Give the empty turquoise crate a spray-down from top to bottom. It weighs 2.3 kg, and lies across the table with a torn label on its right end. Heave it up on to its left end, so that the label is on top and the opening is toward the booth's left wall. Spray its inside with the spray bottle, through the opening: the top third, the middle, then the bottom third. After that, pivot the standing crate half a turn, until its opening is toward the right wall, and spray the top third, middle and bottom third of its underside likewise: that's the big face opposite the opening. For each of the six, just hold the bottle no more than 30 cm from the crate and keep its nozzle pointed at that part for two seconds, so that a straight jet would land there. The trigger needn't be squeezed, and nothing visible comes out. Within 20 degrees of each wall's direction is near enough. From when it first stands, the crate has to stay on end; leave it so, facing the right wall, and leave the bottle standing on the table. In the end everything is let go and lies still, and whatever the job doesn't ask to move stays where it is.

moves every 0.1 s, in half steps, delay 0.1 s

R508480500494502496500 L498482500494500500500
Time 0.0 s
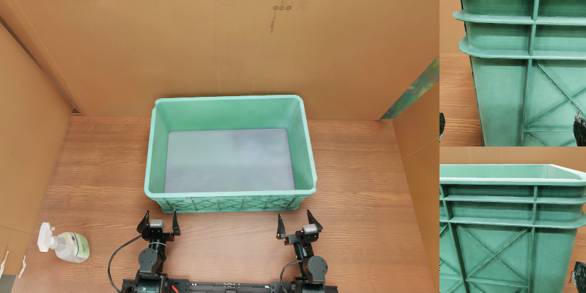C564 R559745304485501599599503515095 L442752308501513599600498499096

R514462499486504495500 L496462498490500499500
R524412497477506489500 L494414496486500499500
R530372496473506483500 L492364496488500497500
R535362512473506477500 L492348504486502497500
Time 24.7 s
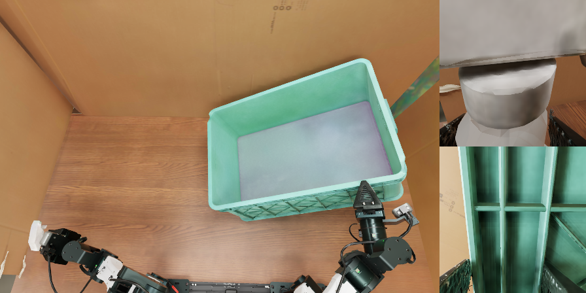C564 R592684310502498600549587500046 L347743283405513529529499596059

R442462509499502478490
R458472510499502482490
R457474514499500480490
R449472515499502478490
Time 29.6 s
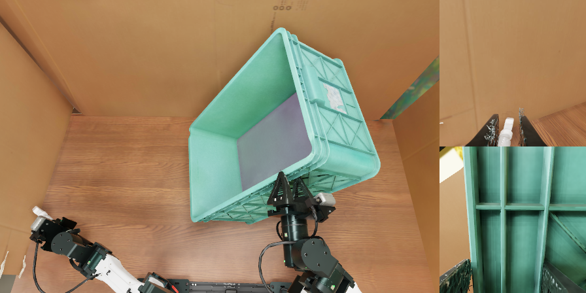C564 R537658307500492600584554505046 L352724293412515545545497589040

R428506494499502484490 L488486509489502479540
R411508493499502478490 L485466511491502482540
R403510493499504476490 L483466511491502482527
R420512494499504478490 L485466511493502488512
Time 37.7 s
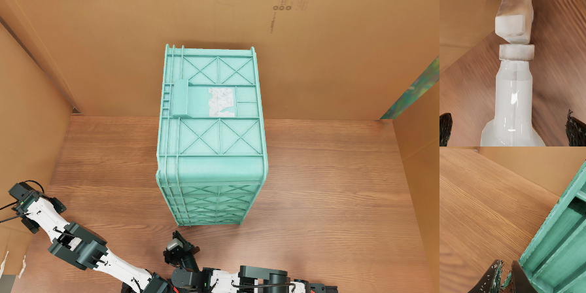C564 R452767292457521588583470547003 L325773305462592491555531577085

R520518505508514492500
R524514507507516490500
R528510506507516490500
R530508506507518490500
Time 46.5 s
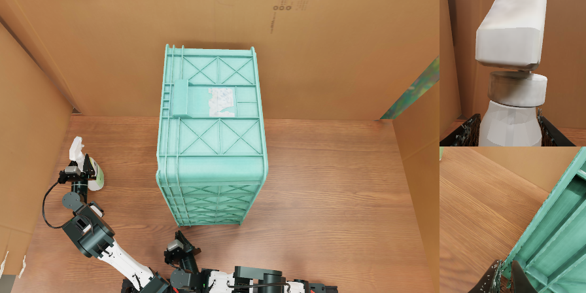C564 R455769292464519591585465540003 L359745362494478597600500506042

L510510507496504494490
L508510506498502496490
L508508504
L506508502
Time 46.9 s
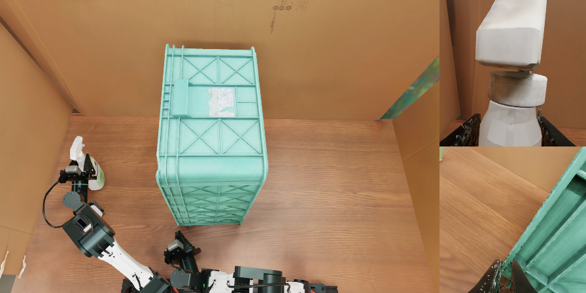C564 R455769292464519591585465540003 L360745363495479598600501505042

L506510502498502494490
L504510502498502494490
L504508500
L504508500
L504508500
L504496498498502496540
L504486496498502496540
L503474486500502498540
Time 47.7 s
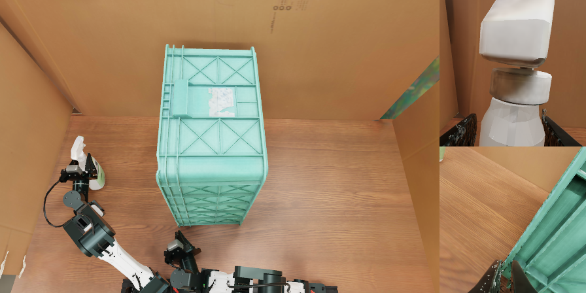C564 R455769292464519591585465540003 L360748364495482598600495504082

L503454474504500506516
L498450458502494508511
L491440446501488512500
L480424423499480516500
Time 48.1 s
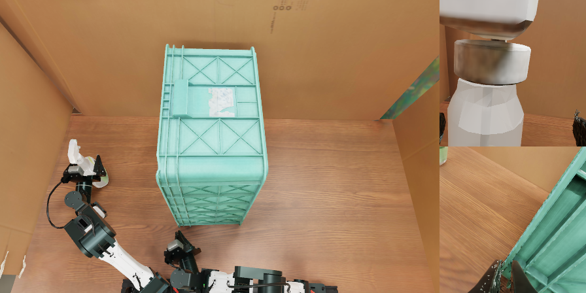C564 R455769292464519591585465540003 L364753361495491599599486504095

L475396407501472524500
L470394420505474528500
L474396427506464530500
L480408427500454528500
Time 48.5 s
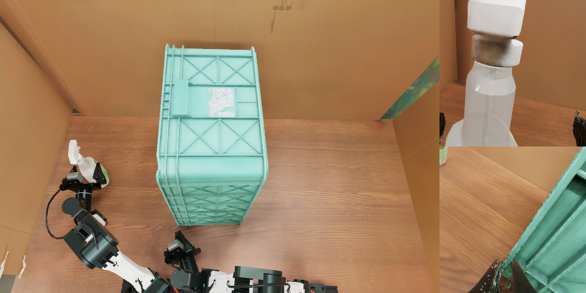C564 R455769292464519591585465540003 L365750352489497599598485510095

L484410429498444528500
L483402439498438532500
L486410455498436530500
L486418461498432528500
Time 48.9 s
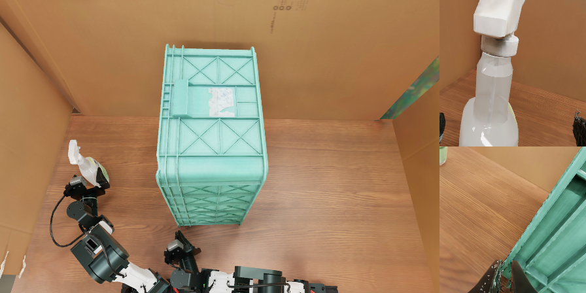C564 R455769292464519591585465540003 L369749346470508595594487531095

L480422463499430526500
L474424463499426526500
L470428468499426524500
L468430470499424520500
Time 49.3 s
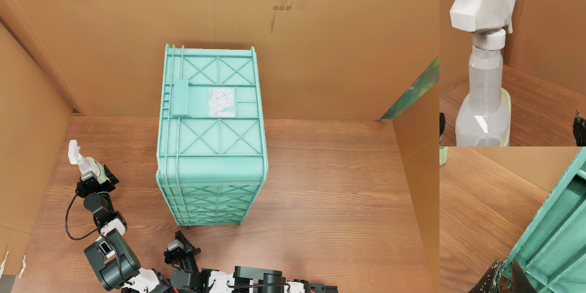C564 R455769292464519591585465540003 L373749347448514584584493554095

L466430470503426520500
L460416472507432520500
L455410476511438519500
L457416480511442517500
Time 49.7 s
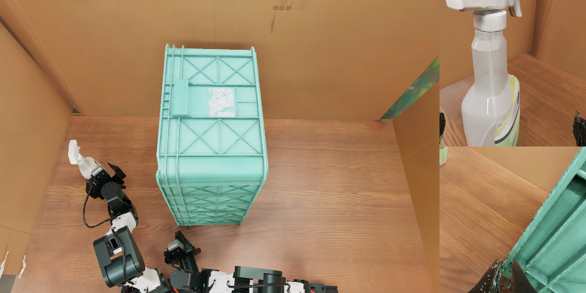C564 R455769292464519591585465540003 L375751347429519568569500573095

L461426484511446513500
L467430484511450511500
L467426484515454511500
L467424482517464513500
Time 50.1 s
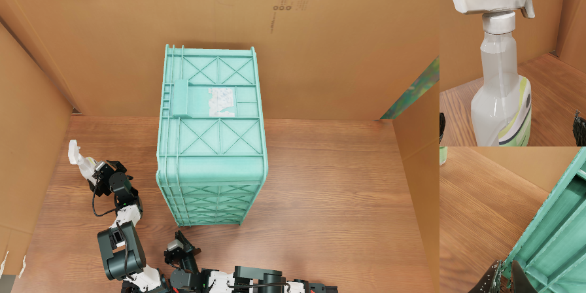C564 R455769292464519591585465540003 L376751348418520554555504583095

L465426480517472513500
L467426482517480511500
L469424486517484511500
L471424490517486511500
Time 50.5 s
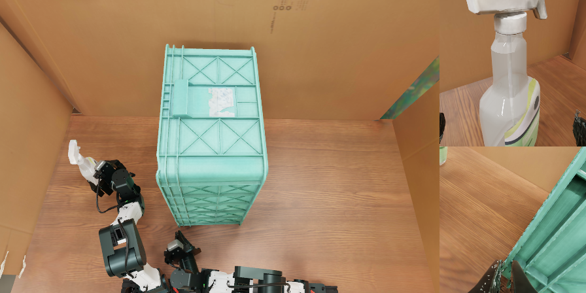C564 R455769292464519591585465540003 L375751347415520549550504586095

L471424490517486511500
L475436487513488511500
L483450489510492507500
L489464489506496506500
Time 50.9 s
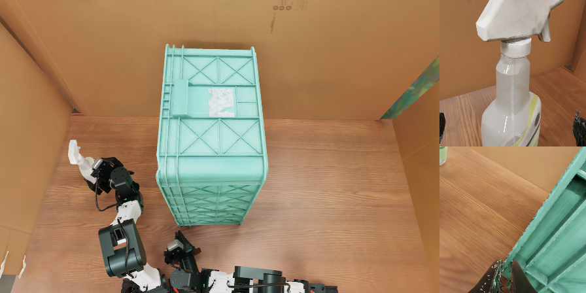C564 R455769292464519591585465540003 L373745348412515546547501588095

L492474492504498504500
L496488496
hold
hold
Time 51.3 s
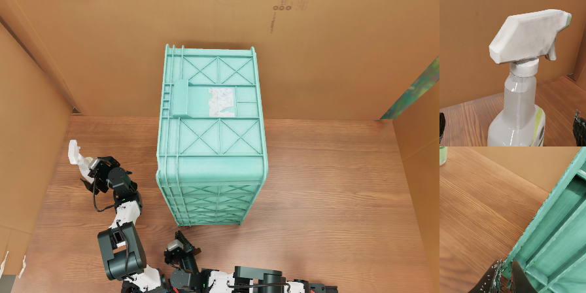C564 R455769292464519591585465540003 L372742347412512545545500589095

hold
L487504517500494500500
L472508534500486500500
L458520544498482500500
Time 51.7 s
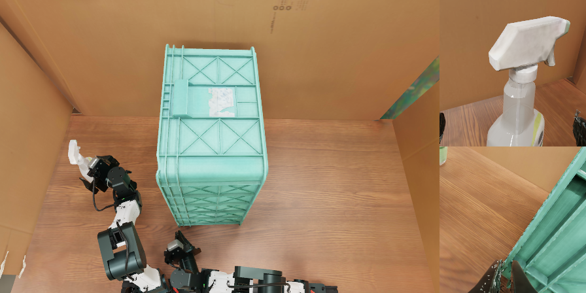C564 R455769292464519591585465540003 L370738349410509544544497590095

L452548541492482496500
L446556531490486495500
L443552525492492496500
L441550523494496496500
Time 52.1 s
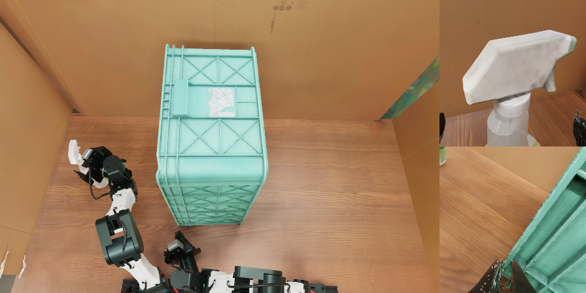C564 R455769292464519591585465540003 L360740355407509535535498594095

L443554527492500494500
L455550528492504494500
L467548528492506496500
L483542523494508496500
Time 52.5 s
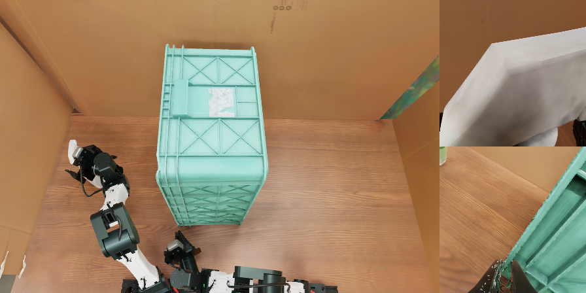C564 R455769292464519591585465540003 L353743357406509533533498595095

L493538518494508496500
L499534516494506496460
L501534516494506496460
L501534514496506496460
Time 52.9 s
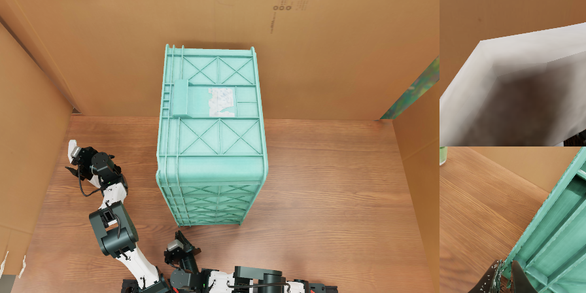C564 R455769292464519591585465540003 L352743357406509533533499594056

L503538514494506496460
L502538508494504494460
L500536504492500496460
L502534504492500496461
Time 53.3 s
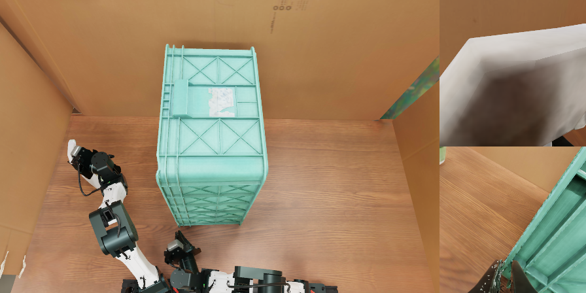C564 R455769292464519591585465540003 L351743359407509535535497594040

L502534502492500496461
L504522500492502496490
L504510500492502496490
L504486500492502496490
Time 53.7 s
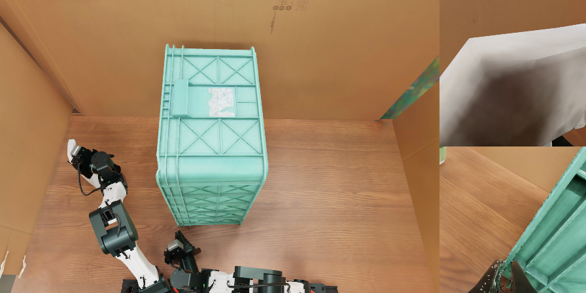C564 R455769292464519591585465540003 L351743359407509535535497594040

L504462500494502496490
L508424498496512498490
L514388495500522500490
L534374494508536502490
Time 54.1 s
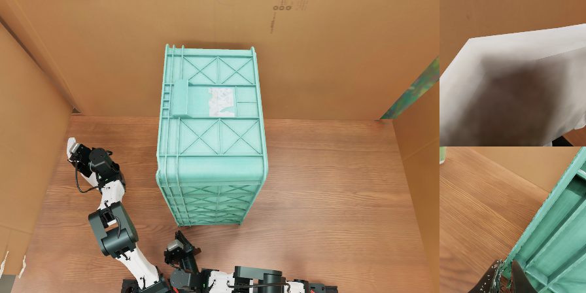C564 R455769292464519591585465540003 L352743360410520540541505591040

L552358495518544505490
L548362495525536509490
L562370495525538509490
L572386492522542505490
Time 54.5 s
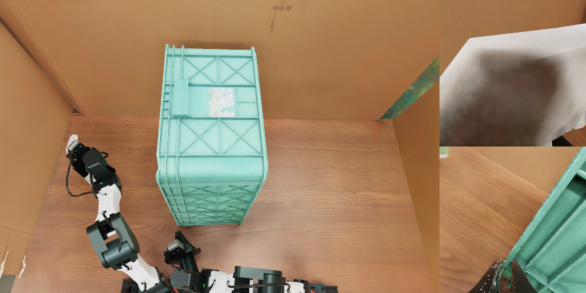C564 R455769292464519591585465540003 L358735361420520556557502582040

L585396487520548503490
L592390489524552503490
L596382489526554505490
L600384489526556503490
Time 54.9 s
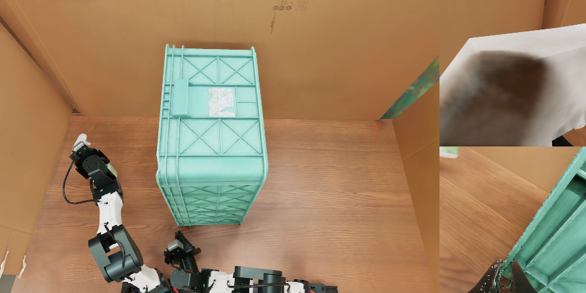C564 R455769292464519591585465540003 L370730360437522574575497566040

L599390487526556503490
L599392487526556503490
L601396487526556501490
L603398484524556501490
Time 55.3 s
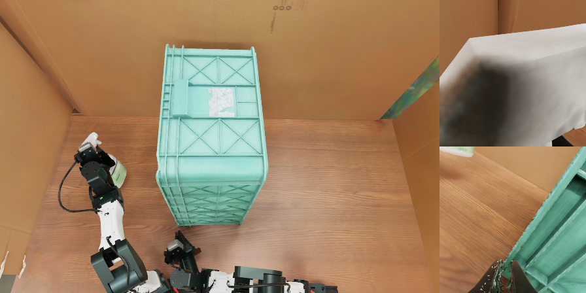C564 R455769292464519591585465540003 L381726360456521587588492546040

L605398482526558501490
L607396480526558501490
L609398478524558501490
L611400476524558499490
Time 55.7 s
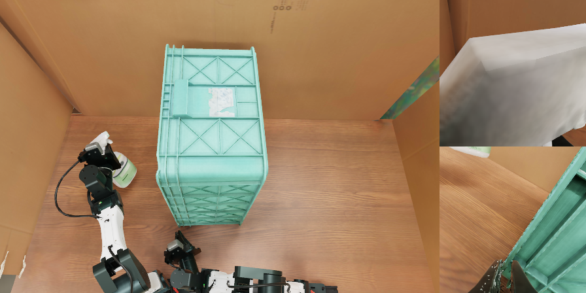C564 R455769292464519591585465540003 L393721361481519596597487521040

L611400474524558499490
L611398472526558499490
L585404473524542499490
L581402474524540499490
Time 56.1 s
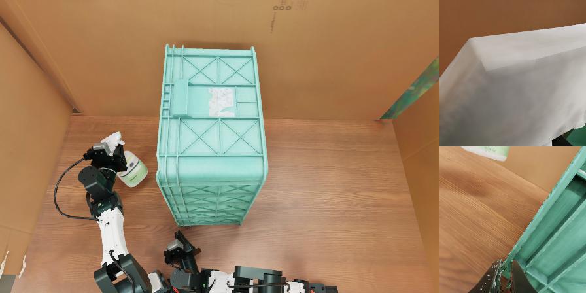C564 R455769292464519591585465540003 L405718360507516598598482496040

L579400474524538501490
L579396474524538501490
L563398475524528503490
L557394475524526503490
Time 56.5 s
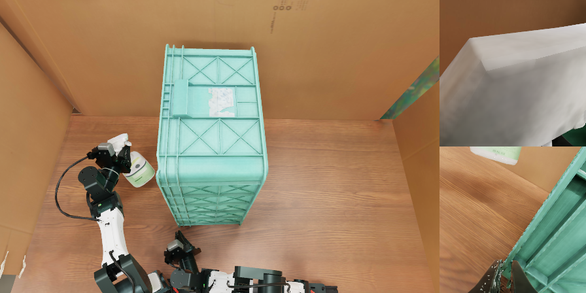C564 R455769292464519591585465540003 L411717359521515597596479483040

L555392475524524503490
L555392477526524503490
L553396477524522503490
L553398477524520503490
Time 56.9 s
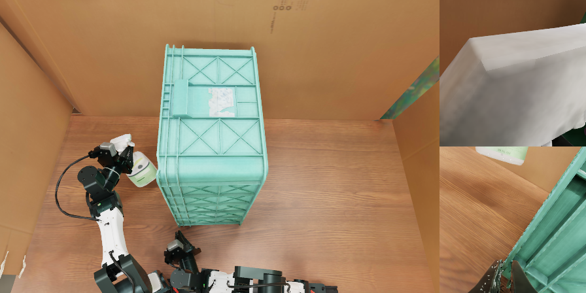C564 R455769292464519591585465540003 L415715359529513595594477474040

L553398479524520505490
L551398479524520505490
L547400479524518505490
L541404480522514505490
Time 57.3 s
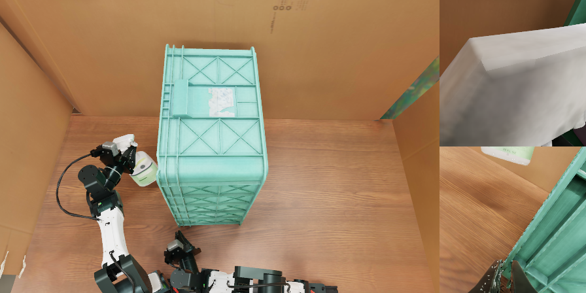C564 R455769292464519591585465540003 L418714358534512593592477469040

L535410480522512505490
L531410480522510505490
L529412480520508505490
L529412482520508505490
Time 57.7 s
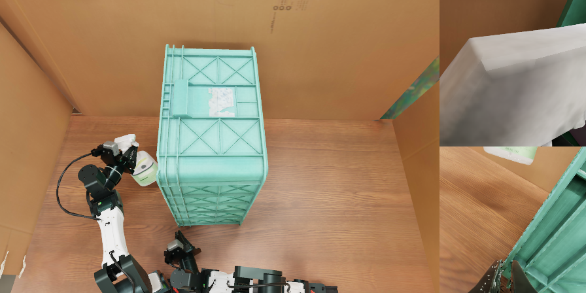C564 R455769292464519591585465540003 L419712358536511592591477467040

L525420481520506505490
L519442483514504503490
L510472491506502502490
L500498500
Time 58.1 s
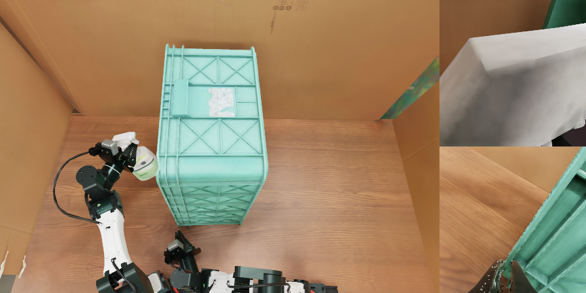C564 R455769292464519591585465540003 L423701356539503592591483461040

L496510504
L494512504
L494510504
L510506505
L524502505498498498490
L550492505498496496490
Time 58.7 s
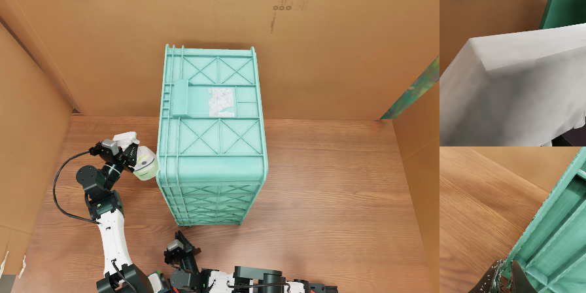C564 R455769292464519591585465540003 L427701356541504591590482460040

L566484504500494496490
L546484500500492496490
L542484498502490496490
L546490504498488494490
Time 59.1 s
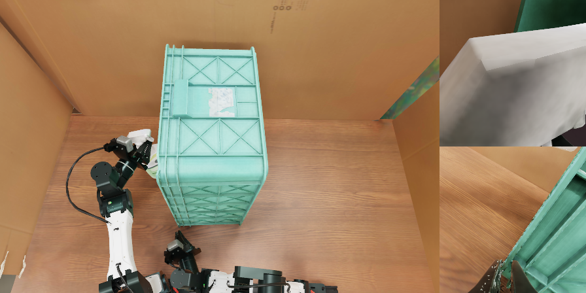C564 R455769292464519591585465540003 L437698357543502590589481458040

L534498504498488494490
L512500501498490496490
L486502501500488498490
L482504499500488500490
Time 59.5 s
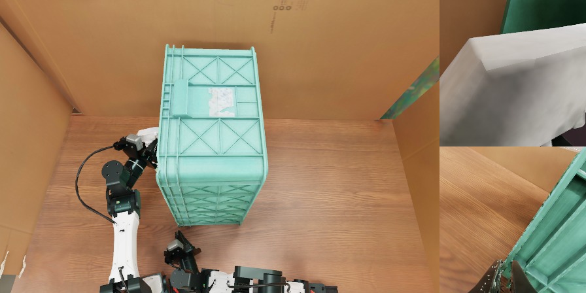C564 R455769292464519591585465540003 L443697357542502591589479459040

L484504499500492500490
L486504497500492500490
L492506496
L496508498
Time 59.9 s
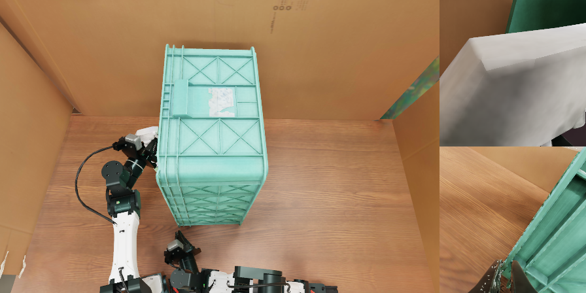C564 R455769292464519591585465540003 L442696357540502592590480461040

L496512498
L498514502
L500508502
hold
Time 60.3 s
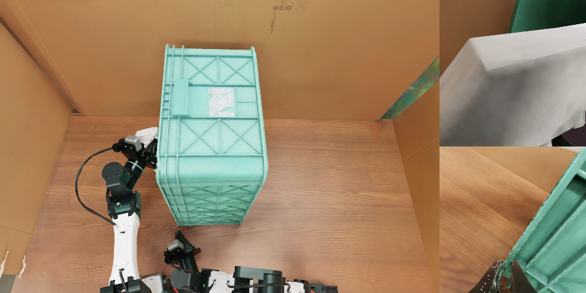C564 R455769292464519591585465540003 L442697357539503592590479462040

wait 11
L494532500498500508490
L486560499497500518490
L484572499495500520490
L480580499495500526490
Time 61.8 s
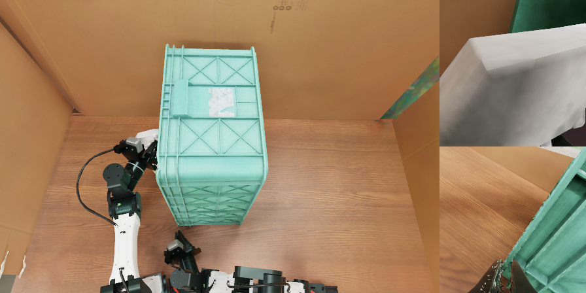C564 R455769292464519591585465540003 L440705357537506593592484464040

L482582499498504530490
L486576501498504528490
L486586501498504530490
L486588501498506532490
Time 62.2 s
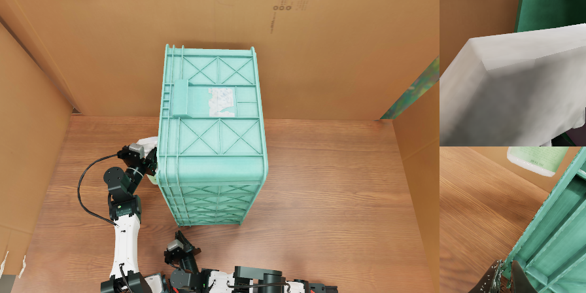C564 R455769292464519591585465540003 L437714357536511593593493465040

L486582499498506530490
L490558501497506522490
L498532500499506514490
L504514498500506508490
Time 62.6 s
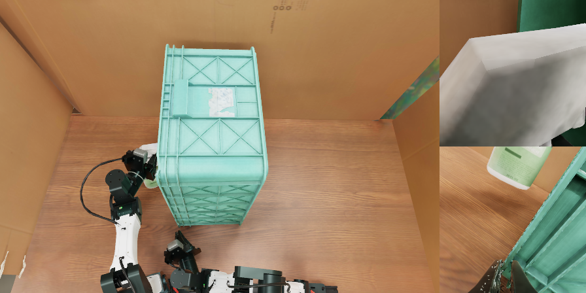C564 R455769292464519591585465540003 L435723357535516592593502465040

L504512498500506506490
L504512498500506504490
L504512498500506504490
L502512498
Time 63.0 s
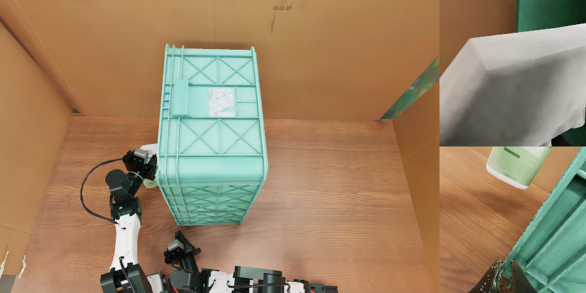C564 R455769292464519591585465540003 L436723356536515592593504463040

L500512500
L500508500
hold
hold
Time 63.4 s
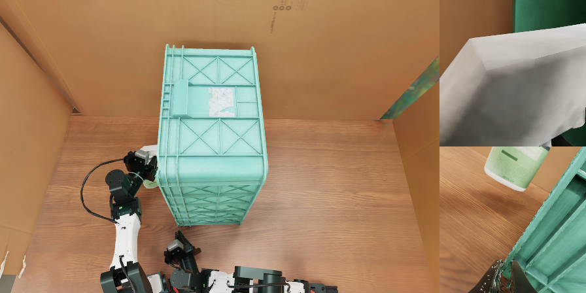C564 R455769292464519591585465540003 L436724356537516591592505462040

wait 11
L498516502497500516490
L498534502496500530490
L496528502498498528490
L496522506504498534490
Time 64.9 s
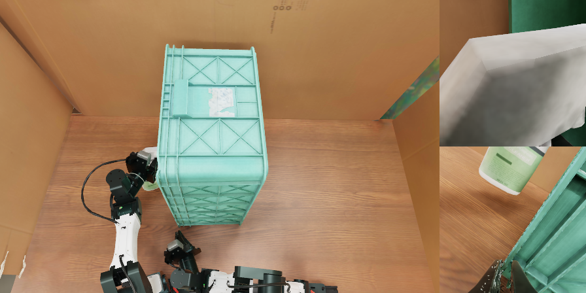C564 R455769292464519591585465540003 L436728356536522591591511461040

L496524504502498536490
L498532504498498536490
L498526504500498528490
L502520504501500526490
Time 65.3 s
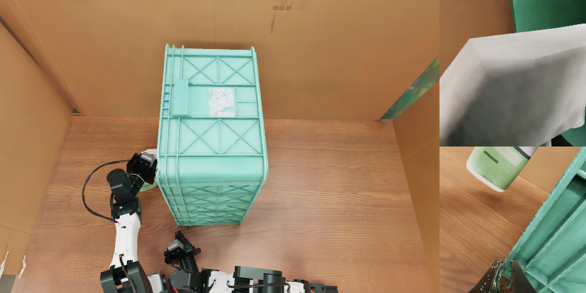C564 R455769292464519591585465540003 L434732356531527591589524462040

L506520504499500524490
L508522504497502524490
L506524504497502524490
L504522504499500524490
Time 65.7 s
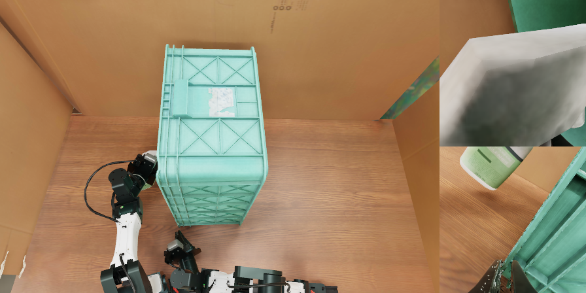C564 R455769292464519591585465540003 L434735356529530591587532462040

L506516504499500522490
L508512502499500516490
L506508502499502512490
L506506502500502508490
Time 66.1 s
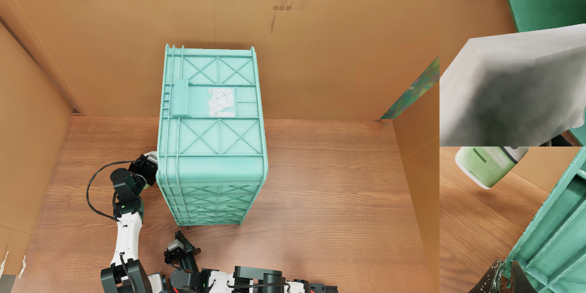C564 R455769292464519591585465540003 L434736356527532591585536462040

L506506502500502508490
L506504502500500506490
L506502502
L504502500
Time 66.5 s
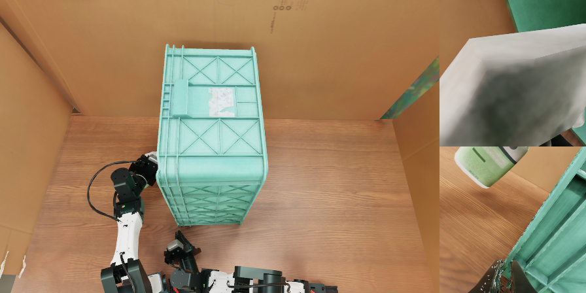C564 R455769292464519591585465540003 L434737356527533591584538461040

hold
hold
hold
hold
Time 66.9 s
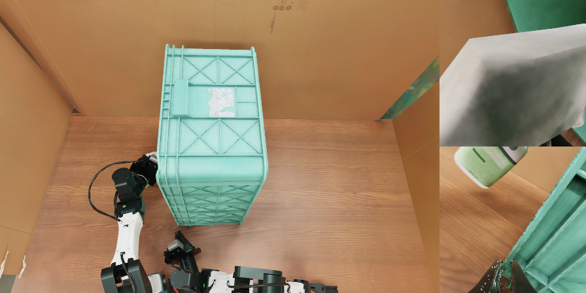C564 R455769292464519591585465540003 L434737356526533591584539462040

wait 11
L474488497502502492490
L446478495501502484490
L432470496503502478490
L420456500505502474490
